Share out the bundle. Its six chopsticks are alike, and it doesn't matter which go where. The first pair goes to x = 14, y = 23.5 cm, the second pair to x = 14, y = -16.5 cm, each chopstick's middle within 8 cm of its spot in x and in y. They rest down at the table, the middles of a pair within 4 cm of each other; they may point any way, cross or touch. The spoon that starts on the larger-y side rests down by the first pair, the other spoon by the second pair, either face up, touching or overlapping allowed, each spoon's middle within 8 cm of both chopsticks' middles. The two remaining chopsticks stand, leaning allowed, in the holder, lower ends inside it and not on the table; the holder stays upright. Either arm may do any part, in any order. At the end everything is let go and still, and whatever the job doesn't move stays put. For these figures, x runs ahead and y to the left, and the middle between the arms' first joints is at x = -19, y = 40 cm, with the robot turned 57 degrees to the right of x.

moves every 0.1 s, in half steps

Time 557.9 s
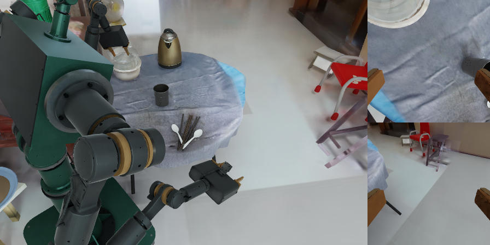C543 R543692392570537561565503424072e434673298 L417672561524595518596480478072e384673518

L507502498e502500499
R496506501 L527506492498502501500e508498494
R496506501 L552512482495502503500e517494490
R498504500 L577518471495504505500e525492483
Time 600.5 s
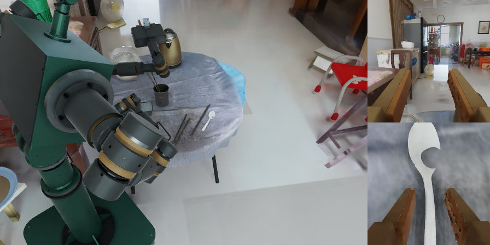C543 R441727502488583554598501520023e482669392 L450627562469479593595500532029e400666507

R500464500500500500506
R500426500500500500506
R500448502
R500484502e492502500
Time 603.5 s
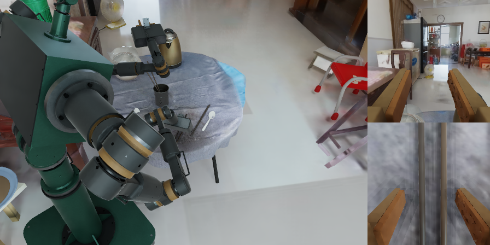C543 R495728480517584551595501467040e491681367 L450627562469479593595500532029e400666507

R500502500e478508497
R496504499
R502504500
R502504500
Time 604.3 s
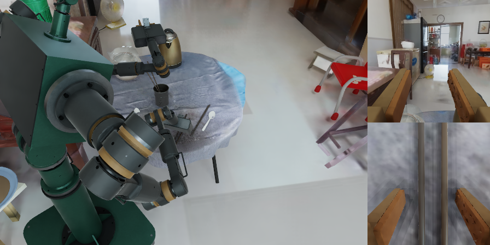C543 R495728480517584551595501467040e489682367 L450627562469479593595500532029e400666507

R500500500
hold
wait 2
R500502498
R500502500
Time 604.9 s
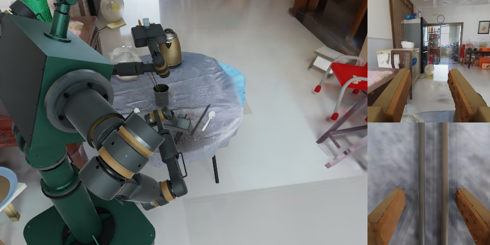C543 R495728480517584551595501468040e489682367 L450627562469479593595500532029e400666507

R500502500500500500468
R500502500500500500468
R500502500500500500476
R499502498500500502488
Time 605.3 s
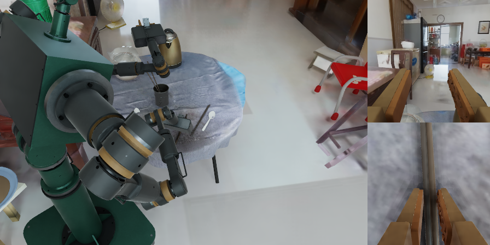C543 R495728480517584551595501467010e489682367 L450627562469479593595500532029e400666507

hold
hold
hold
R500458500
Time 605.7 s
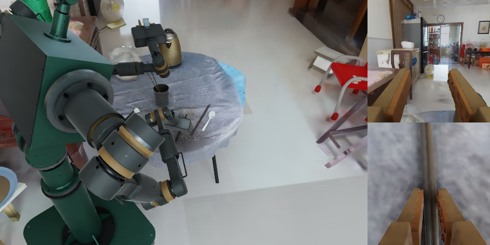C543 R495728479516585550594501467010e489681367 L450627562469479593595500532029e400666507

R500416500
R501440502
R500482502
hold
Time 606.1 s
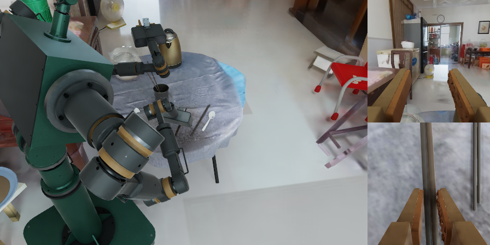C543 R495718480516584551595502467010e490680370 L450627562469479593595500532029e400666507

hold
R459504523500488500500e492494517
R358512571500460502500e473478559
R257514604499434504500e449458601
R221508602500426500500e433442616
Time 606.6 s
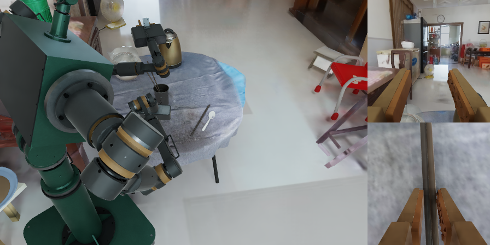C543 R459722494496585552600503501010e484675382 L450627562469479593595500532029e400666507

R258500574503436497500e433440601
R350494540503460495500e454456563
R445496516501486496500e481480526
R491498504
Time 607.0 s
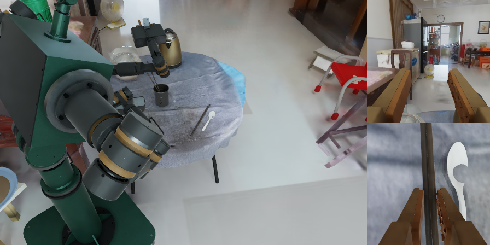C543 R432721502486584552597501526010e475667395 L450627562469479593595500532029e400666507

hold
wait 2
R500512500
R500524500
R500530500500498500500
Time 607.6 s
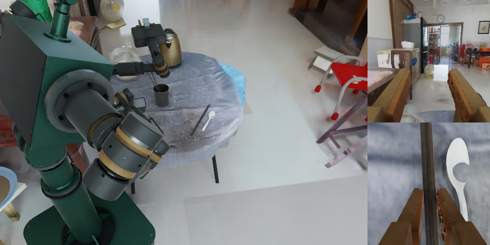C543 R432724503486584552597501526010e475667394 L450627562469479593595500532029e400666507

R500530500
R500522498
R500508500500500500513
R500502500500500500513e512496503
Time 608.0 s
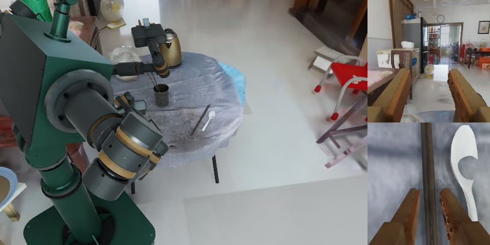C543 R432728502485584551596501526019e474668394 L450627562469479593595500532029e400666507

R500500500500500500507e512498503
hold
hold
hold
R500460500
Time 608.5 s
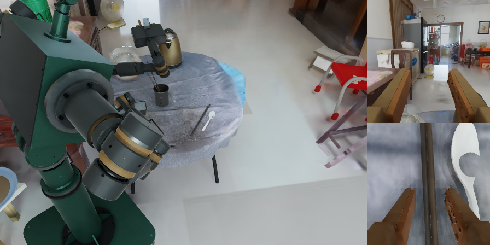C543 R432727502486585551597501526023e476667394 L450627562469479593595500532029e400666507

R500418500
R509408469502500500528
R518418434502500500528
R523428421501500502519
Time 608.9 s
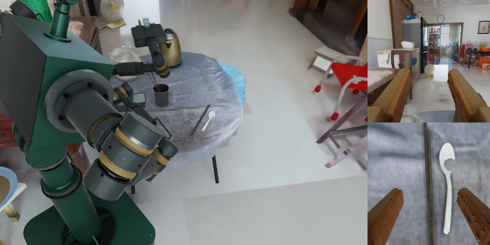C543 R435709493485584552596500527047e482669392 L450627562469479593595500532029e400666507

R521426421501500502508
R515458456
R504488491e496506493
Re490504498
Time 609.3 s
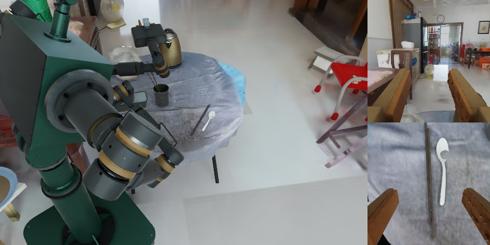C543 R437701485485584552596501526051e486671387 L450627562469479593595500532029e400666507

hold
hold
hold
hold
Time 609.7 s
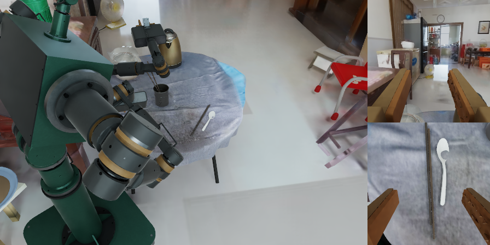C543 R437701485485584552596501526051e486671387 L450627562469479593595500532029e400666507

hold
hold
hold
hold
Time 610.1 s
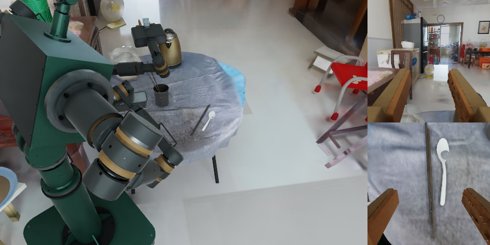C543 R437701485485584552596501526051e486671387 L450627562469479593595500532029e400666507

hold
hold
hold
hold
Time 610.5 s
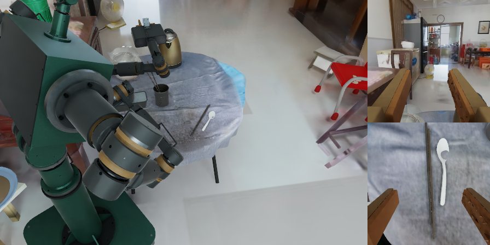C543 R437701485485584552596501526051e486671387 L450627562469479593595500532029e400666507

done
